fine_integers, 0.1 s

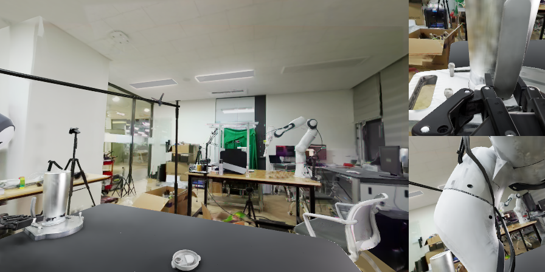R 460 620 64, 99 -1 -13, -1 -100 1, 25. Camera 94 -334 383, 91 41 7, 41 -91 2
46021,61969,6439,23511,-47,20682,2541

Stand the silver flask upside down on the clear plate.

45928,61945,6443,23511,-48,20681,4965
